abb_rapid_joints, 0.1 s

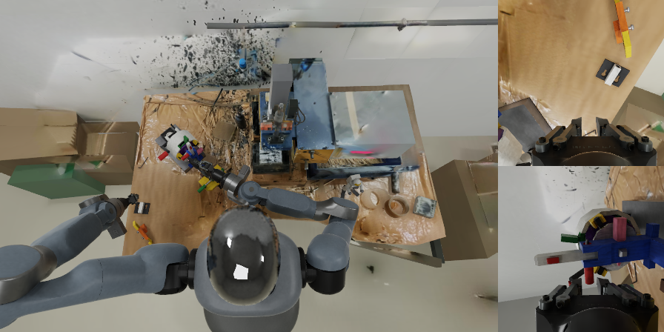R joints -25 66 -45 108 134 18 9, 424 236 207, 52 84 -12, -15 -5 -99, 22. L joints 49 50 28 -132 44 -6 1, 281 457 181, 45 2 -89, -34 93 -15, 21. Camera -16 -15 1283, 36 1 -93, -1 -100 -1
T_ROB_R: MoveAbsJ [-24.7,65.7,-45.1,108.3,133.7,17.9,9.1], vmax, fine, tool0;
T_ROB_R: g_MoveTo 21.7;
T_ROB_L: MoveAbsJ [49.3,50.2,28.0,-132.2,43.9,-5.9,1.1], vmax, fine, tool0;
T_ROB_L: g_MoveTo 21.1;

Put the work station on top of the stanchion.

T_ROB_R: g_MoveTo 21.0;
T_ROB_L: MoveAbsJ [49.9,50.7,27.9,-132.4,42.0,-7.3,2.0], vmax, fine, tool0;
T_ROB_L: g_MoveTo 21.5;
